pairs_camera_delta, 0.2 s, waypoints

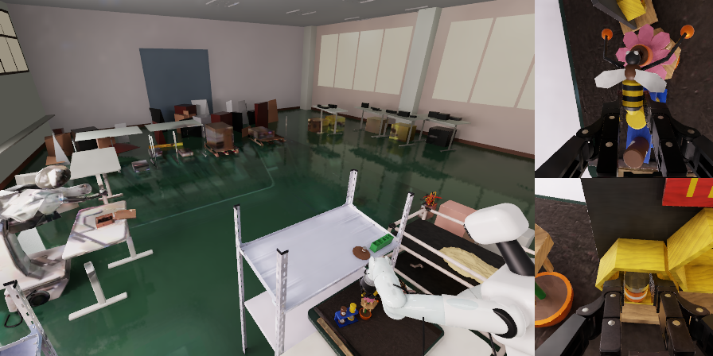R 667 735 1591, -64 23 74, 67 -31 68, 23. L 547 656 1453, 13 64 75, 39 67 -64, 19. Camera 1421, 0 -91 -42

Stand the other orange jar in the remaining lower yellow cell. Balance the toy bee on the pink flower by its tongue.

R: position x=+1 y=+1 z=+1 rotation rx=+0.4 ry=+0.1 rz=+0.2 grip=+15 | L: position x=+1 y=+1 z=+0 rotation rx=+0.0 ry=+0.1 rz=+0.0 grip=-19
